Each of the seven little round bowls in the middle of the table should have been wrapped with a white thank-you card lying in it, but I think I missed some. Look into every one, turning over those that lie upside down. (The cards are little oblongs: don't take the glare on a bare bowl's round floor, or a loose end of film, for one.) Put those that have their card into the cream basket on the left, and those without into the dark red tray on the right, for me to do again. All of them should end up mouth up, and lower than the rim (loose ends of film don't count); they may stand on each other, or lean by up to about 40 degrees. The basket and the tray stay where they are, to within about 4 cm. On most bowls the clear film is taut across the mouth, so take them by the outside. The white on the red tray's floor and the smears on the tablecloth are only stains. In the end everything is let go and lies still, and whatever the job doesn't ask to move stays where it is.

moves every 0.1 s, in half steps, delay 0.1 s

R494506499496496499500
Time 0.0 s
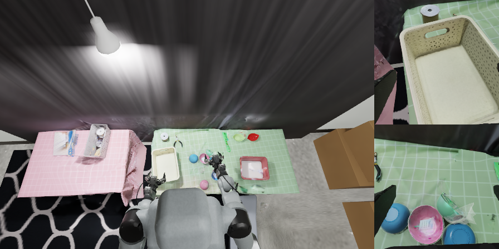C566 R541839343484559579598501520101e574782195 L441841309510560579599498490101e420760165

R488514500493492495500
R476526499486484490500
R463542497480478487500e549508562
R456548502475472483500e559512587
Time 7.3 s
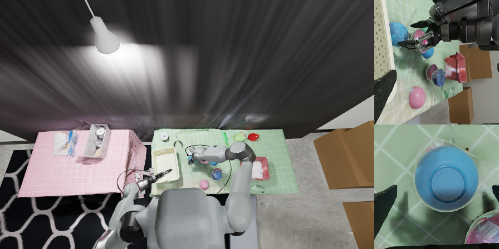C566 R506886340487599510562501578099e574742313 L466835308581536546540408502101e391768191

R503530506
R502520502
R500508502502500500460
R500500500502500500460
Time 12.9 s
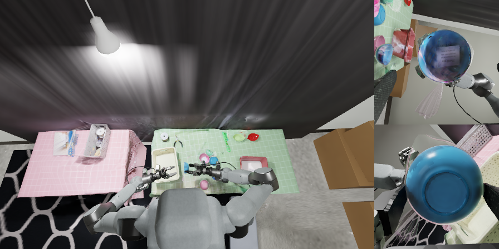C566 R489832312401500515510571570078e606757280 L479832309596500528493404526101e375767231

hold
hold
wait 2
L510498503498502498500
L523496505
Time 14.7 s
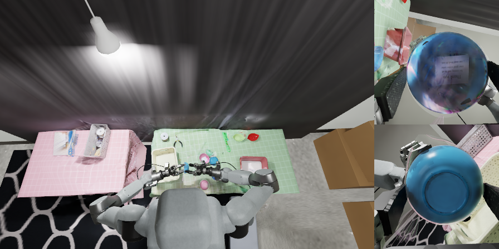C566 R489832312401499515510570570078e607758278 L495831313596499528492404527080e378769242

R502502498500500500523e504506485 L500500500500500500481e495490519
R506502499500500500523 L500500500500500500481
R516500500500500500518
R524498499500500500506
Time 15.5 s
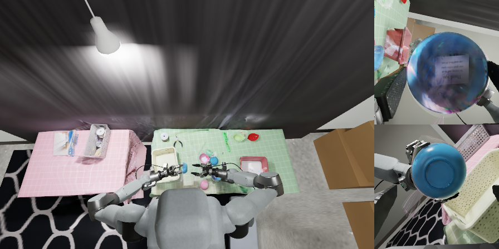C566 R502834310401503514512570570099e612755273 L491832312596502528494404527080e374765245

R578540535510492456500 L456526502504502544490
R562540540509492452500 L460528504505500550490
R556542538509490450500 L465522507507502549490
R557542534509490452500 L466524503505502550490
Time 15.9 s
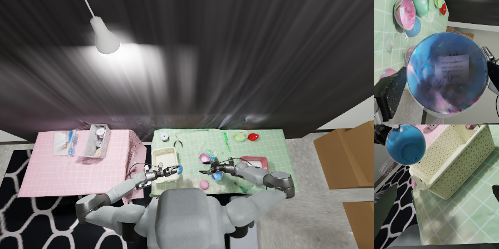C566 R519845316407537509531559575099e619743271 L481841312590534527527407524080e366754244

R558542536509490452500 L464522505505502550490
R557544534509490450500 L464524503505502550490
R556542537511490452500e506480499 L467524507505502550490
R555540535509490452500e502490502 L468526503505502550490
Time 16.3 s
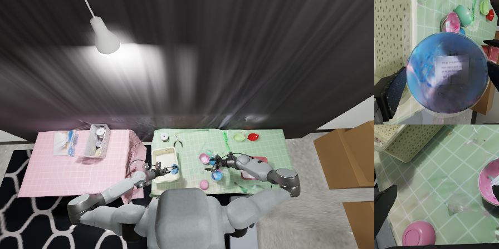C566 R533857322427568507544540581099e622735273 L472849313571565528561424521080e363746244

R558542538509492452500 L468526501505502550490
R554540541511490452500 L469528498503502550490
R547540534508490454500 L470528500503502550490
R543538530506490459500 L470530500505502548490e529550520
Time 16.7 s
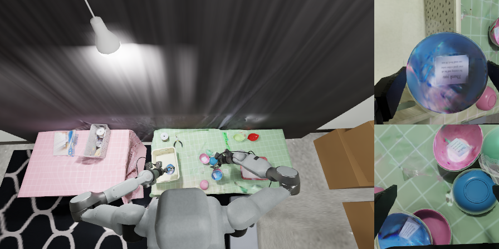C566 R547867329456590508550517585099e621734276 L462856314540587530587454519080e364749247

R536532527507492467500 L470532500505502548490e540560523
R529526522506494473500 L467534499503500550490
R522516515503496481500 L475560497502502542490
R510508513502496488500 L479586497501502534490
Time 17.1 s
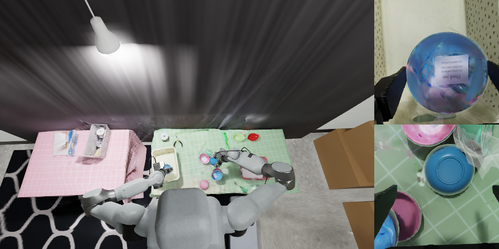C566 R554873333477597509548503588099e617735281 L454863315506594533598487516080e372760252

R505504509503498493500 L479598493499500520490
R497500507 L493596491497500507490e537542493
R498500502 L491570491e524530486
L495544493
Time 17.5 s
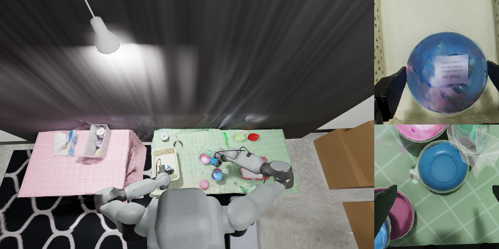C566 R556874335481598510547500588099e616735283 L452880315496594534599499515080e381770254

Re496490513 L496524499
Re494488515 L498516498
R499498504 L500508498
L500504498
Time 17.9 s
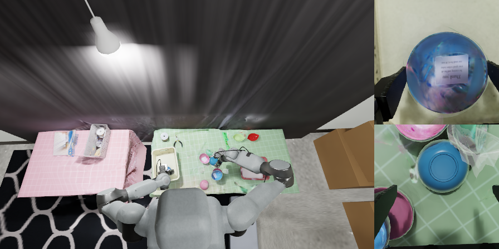C566 R556874335481598511547499588099e616734284 L451885315495594533599500516080e383772253

hold
hold
hold
hold
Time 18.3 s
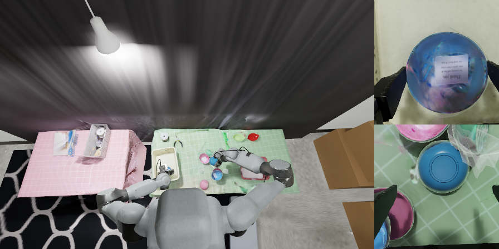C566 R556874335481598510547500588099e616734284 L451885315495594533599500516080e383772253

hold
hold
hold
hold
R498512500500508500500 L500498500500500500521
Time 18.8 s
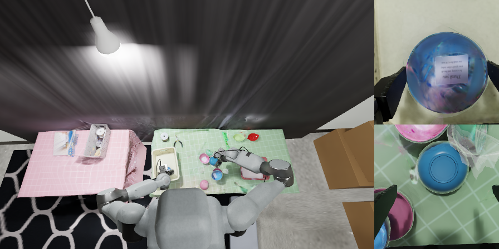C566 R555874335481598511547499588099e615734284 L451885315495594533599499516080e383772254

R494522503498516500500 L500496500500500500521
R492542499496522499500 L500496500500500500517
R491552505498526498500 L502498500500500500506
R492554501498516500500
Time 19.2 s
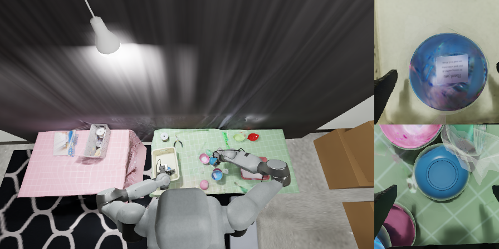C566 R554880336483598512558500581099e613738285 L451885315495594533599499516100e383772254

R496548503
R499540504e475518520
R499536504e477514520
R504526501 L502492498
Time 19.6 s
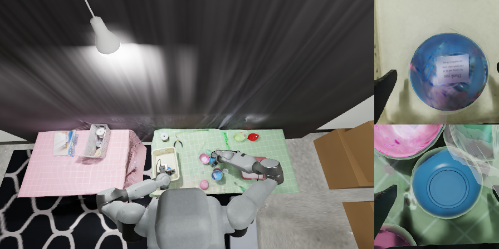C566 R551889337482598512562501579099e608744288 L451885315495594533599500516100e382772254

R504516501 L501484496
R502506498500500498460 L501472496
R502498498500500498460 L501462496502502498500
R501498496500500500470 L506448497503502495500
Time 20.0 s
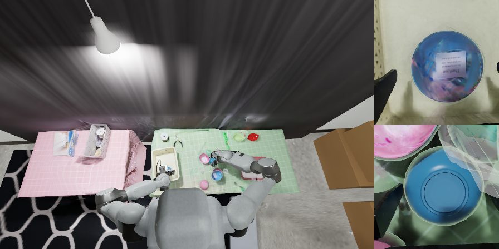C566 R552891337484598513562500579084e606745290 L452881314495594533599499516100e381770253

R502498498500502500481 L505440493503504495500
R504500497500502500481e497490510 L520444497506510485500
R502500498500500500481e496490513 L528452500509518477500
R504494499 L526458500510520474500
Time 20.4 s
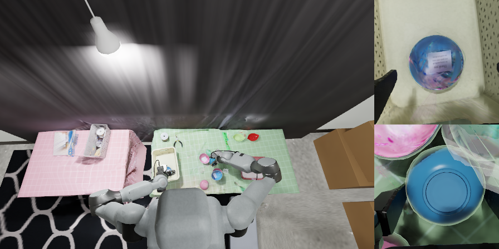C566 R552891337484598513562500578079e607744290 L455871313505593536599491510100e375764251

R504488497 L526462496510520472500e461454465
R513462492 L525468494510520472500e467458466
R517440492 L522470497508520473500
R502416488493506511490 L522470499510520474500
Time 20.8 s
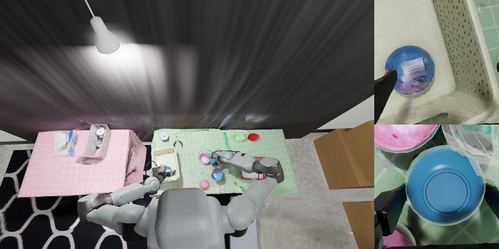C566 R554886336484598513562500579079e609741289 L462862313530586541595470493100e367755245

R483400478485512520490 L520472501510520474500
R465418481480520531490 L520476497508520475500
R443442482475524540490 L516476500510520474500
R446458477471524540490 L518474501510520474500
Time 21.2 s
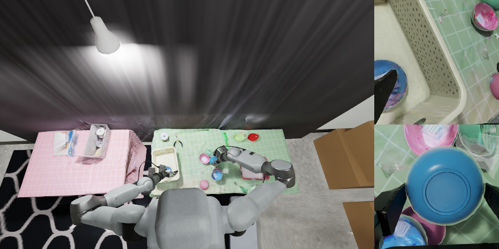C566 R548869331467594503568522570079e617732283 L469855313554574540584452475100e363748243

R453460482473526538490 L516478502511520476500
R455460482473528538490 L519476503510520474500
R452460478473526538490 L516478502508520475500
R454462478473526538490e498510498 L519476503510518474500
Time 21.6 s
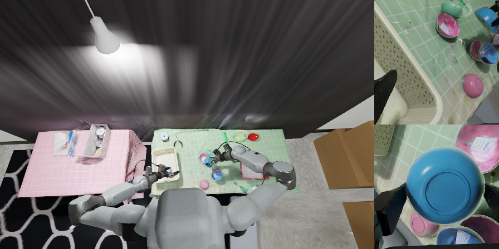C566 R535859326440579493567555549079e618734281 L475848312574557535567438459100e363747243

R452462478471526540490e494514501 L521476503510518474500e512524502
R452468475471524538490 L521478503510520474500
R450468475471524538490 L519476505510520474500
R448464475471526538490 L517478506511518476500
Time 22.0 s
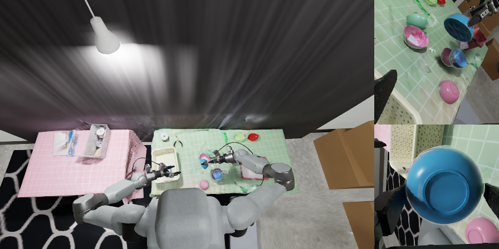C566 R524850322417556492553582524079e617738280 L481841311589538526546430445100e366752245

R448464475471526538490 L518478510511516476500
R448462473469524539490 L517480508509516479500
R446464473469524539490 L515482508509516480500
R450466477473524536490 L511484508508512483500
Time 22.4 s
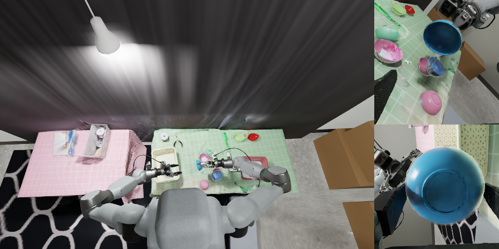C566 R512840318404528500528596497079e616745277 L486835311597519515525428435100e370759249

R454470474475522534490 L509488509506510485500
R461474479480516529490 L507490507505508489500
R465480483483512523490 L505492507505506491500
R479488491488510514490 L503494504505504493500
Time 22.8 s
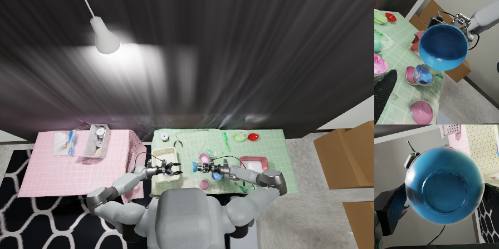C566 R504834314401505511503598478079e613752275 L489832311599508508512429431100e375763253

R487492492493506509490 L503498504503504495500
R493496497497504505490
Re495498511 L499500504
Re496496513
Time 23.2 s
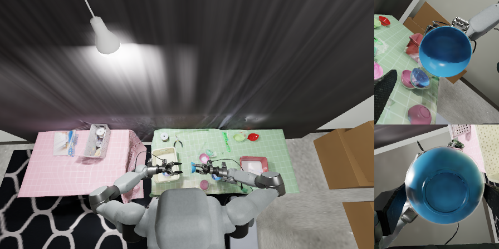C566 R501832313401500515496596474079e612754274 L490831312600505506508430430100e376765254

hold
hold
hold
hold
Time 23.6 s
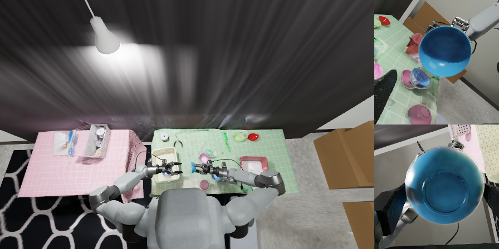C566 R501832313401500515496596474079e612754275 L490831312600505506508430429100e376765254

hold
hold
hold
L512500500
L524500501
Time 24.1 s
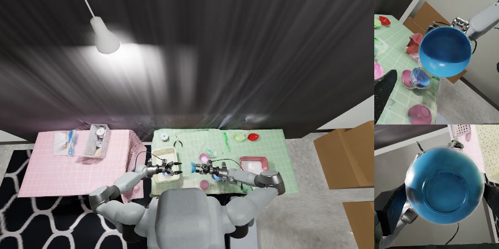C566 R501832313401500515496596474079e612754275 L490831312600506506508430429100e377765254

L548498499
L564498499
L564498495
L556500496
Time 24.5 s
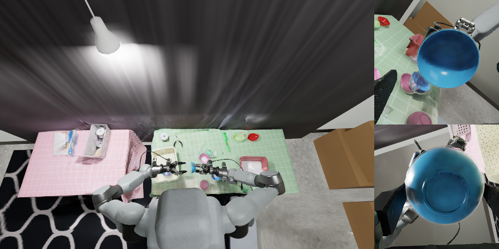C566 R501832313401500515496596474079e612754275 L499832313600506507509430429100e380768256

Re494496515 L544502498
Re494494515 L540500498
L528500498
L522500497e509512495
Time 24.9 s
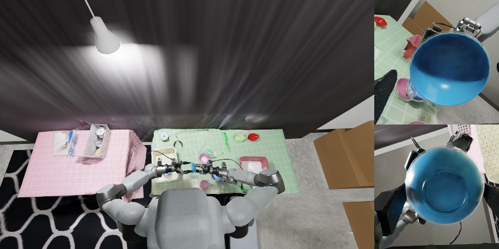C566 R501832313401500515496596474079e611753277 L507832313600505507508430429100e383771257

L510500497500500500460e505508491
L500498498500500500460
L497500496498500500470
R497496496 L498504502498498502487
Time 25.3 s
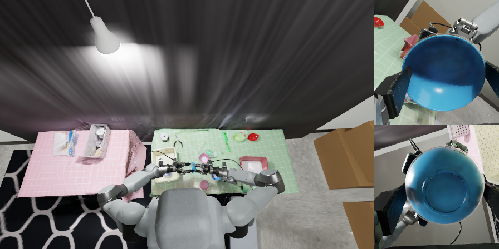C566 R502832313401501516497596474079e611753277 L509831312600505505507430429074e384772257

R500498498500498502522 L498504502500498502487
R502498498500498502522 L498506502500498500487
R510500499500500500517 L498506502
R522504499502500498505
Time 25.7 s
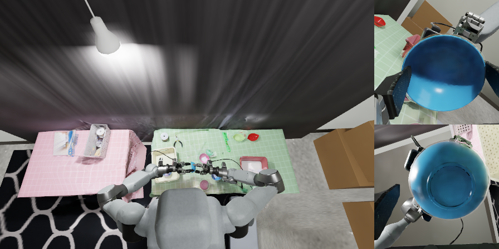C566 R501831312401499514495596474097e611753277 L508832313600506506508430429074e384772257

R550506497e512484496 L488498498
R570506494e517482492 L473498498
R592512491 L472518504494494517490
R600510490 L479538509491490534490
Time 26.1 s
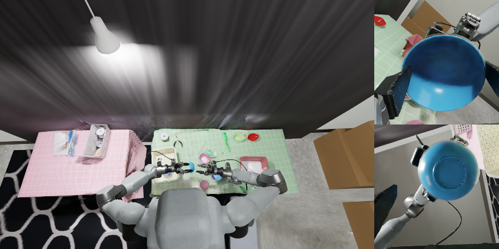C566 R511831311401498514495597475099e613750276 L505833313599508507511429430074e382770256

R590512491 L493542505488488542490
R576512493 L503548508487486548490
R552508495 L507546505487486548490
R536510497e510498482 L507544505486486546490e504506497
